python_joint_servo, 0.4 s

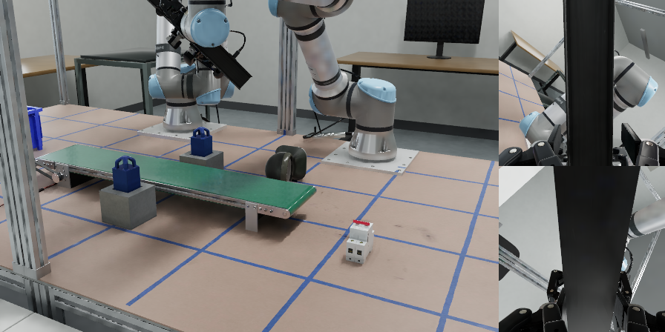R joints 118 -69 132 -258 -89 -132, 435 14 395, 85 46 26, -49 49 72, 52. L joints -95 -130 -44 -185 39 135, 469 -10 438, -71 -70 0, -50 50 70, 69. Camera 1584 780 505, -83 -45 -32, -48 88 0
right.servo_j([2.066, -1.198, 2.307, -4.508, -1.559, -2.310])
right.gripper.move(0.052)
left.servo_j([-1.657, -2.262, -0.775, -3.222, 0.682, 2.352])
left.gripper.move(0.069)

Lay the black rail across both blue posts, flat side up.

right.servo_j([2.066, -1.198, 2.308, -4.508, -1.559, -2.310])
right.gripper.move(0.011)
left.servo_j([-1.616, -2.330, -0.659, -3.267, 0.723, 2.348])
left.gripper.move(0.074)
